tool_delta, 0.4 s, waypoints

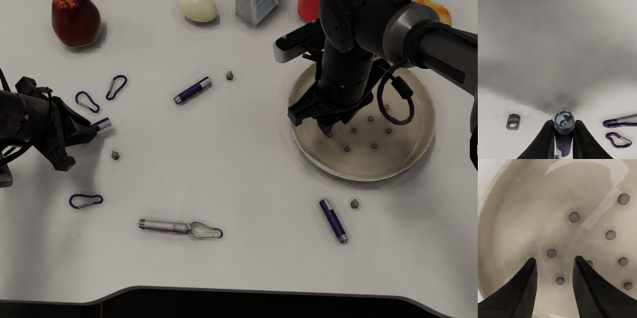R 114 670 362, 1 100 -3, 86 0 51, 25. L -237 684 353, 45 85 26, -51 0 86, 11. Camera 715, -2 91 41, 100 2 0

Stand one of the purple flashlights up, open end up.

R500500500500500500499 L502497501501500499489
